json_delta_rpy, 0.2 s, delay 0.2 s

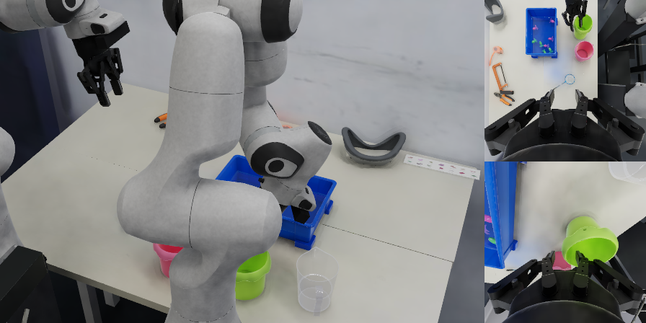R 325 -177 100, -26 42 -87, -87 -50 2, 46. L 387 185 367, 1 -25 -97, -100 -2 0, 46. Camera -643 -614 1130, 73 33 -60, 41 -91 0

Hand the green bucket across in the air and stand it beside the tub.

{"right": {"position": {"x": 0.3, "y": 0.4, "z": -1.5}, "rotation": {"roll": -0.1, "pitch": 0.3, "yaw": 0.2}, "grip": 0.07}}
